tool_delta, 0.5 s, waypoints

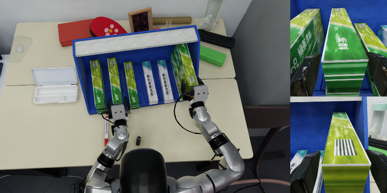R 195 832 438, -16 4 99, 99 -1 16, 60. L -102 921 391, -16 13 98, 99 1 16, 59. Camera 1035, 1 91 40, 100 -1 0

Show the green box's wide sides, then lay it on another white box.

R500496445505501498499 L505498503501499500466
